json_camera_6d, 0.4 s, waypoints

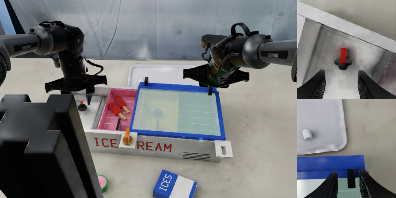R 174 -46 741, 5 22 97, 100 6 -7, 25. L -201 6 778, -5 69 72, 97 -14 20, 39. Camera 592, 0 -75 -66
{"right": {"position": [0.174, -0.046, 0.741], "rotation": [0.078, -0.973, 0.215, 0.996, 0.064, -0.069], "gripper": 0.025}, "left": {"position": [-0.201, 0.006, 0.778], "rotation": [-0.242, -0.706, 0.665, 0.969, -0.144, 0.200], "gripper": 0.039}}

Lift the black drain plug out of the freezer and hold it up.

{"right": {"position": [0.176, -0.035, 0.750], "rotation": [0.079, -0.970, 0.230, 0.995, 0.063, -0.077], "gripper": 0.024}, "left": {"position": [-0.201, 0.024, 0.796], "rotation": [-0.241, -0.718, 0.653, 0.970, -0.146, 0.197], "gripper": 0.040}}
